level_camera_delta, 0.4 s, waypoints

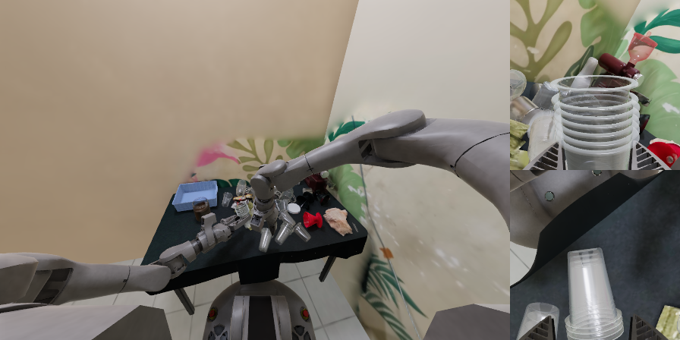R 55 596 450, 8 99 15, -90 0 45, 64. L -52 571 510, 71 10 69, 65 -47 -60, 57. Base. Camera 698, 0 50 86, 100 0 0

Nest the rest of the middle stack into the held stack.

R504569502501487499501 L500500500500500500499 B500500500
